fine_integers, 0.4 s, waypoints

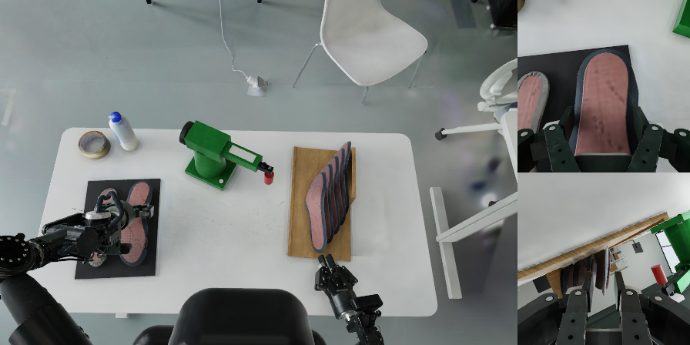R 290 -243 47, 92 29 -28, -16 90 40, 25. L 430 324 66, 50 -2 -87, -5 -100 0, 68. Camera 67 -31 1179, 40 -1 -92, 2 -100 2
28955,-24337,4677,1187,18819,5116,2465,42981,32431,6584,30262,-743,8045,6822

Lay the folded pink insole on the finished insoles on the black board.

31181,-23570,4037,1186,18825,5117,2596,42965,32277,5244,30553,-937,7911,5224
